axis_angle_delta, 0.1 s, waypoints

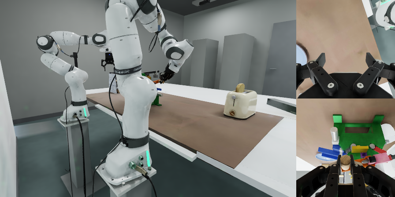R 458 -102 205, 2 67 -74, -100 2 -1, 20. L 283 398 271, 0 1 -100, -90 43 0, 87. Camera -346 -914 327, 62 75 -22, 77 -64 0

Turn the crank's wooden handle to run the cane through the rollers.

right position: -0.9 0.2 3.1; rotation: 0.35 0.39 0.85 0.9; gripper: 0.0
left position: -0.1 0.0 0.0; rotation: -0.51 0.26 -0.82 0.2; gripper: 8.8
